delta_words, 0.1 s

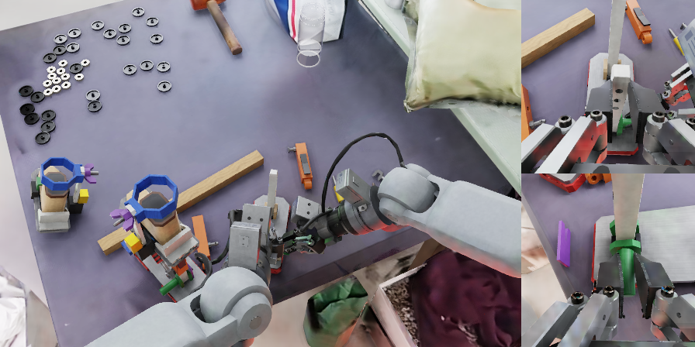R 33 987 468, -73 68 -2, 16 19 97, 13. L 9 894 474, 15 62 77, 99 -5 -16, 15. Camera 1030, 0 84 55, 100 0 0

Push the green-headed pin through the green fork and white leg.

R right 5 up 2 away 4 tipnear 4 tipleft 1 close 13 L right 8 down 1 near 1 tipright 1 close 15
